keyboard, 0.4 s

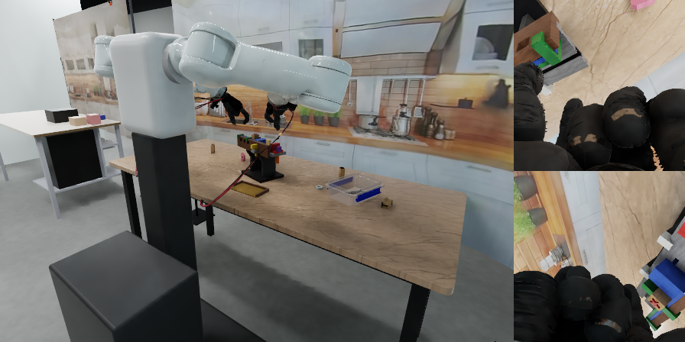R 93 215 1186, 28 93 25, 25 18 -95, 66, tips -29 -112 196, -29 -194 196, 6 -121 123, 17 -127 123, 27 -118 106. L -85 251 1365, 16 96 -22, 82 -1 57, 38, tips -11 113 197, -15 163 201, 3 115 136, 20 117 137, 34 114 113. Camera 485, 0 34 94, 100 0 0

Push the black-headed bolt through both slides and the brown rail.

R> d43 s20 k1 e5 l1 x7 thumb 3 -3 0 index 3 4 0 L> z2
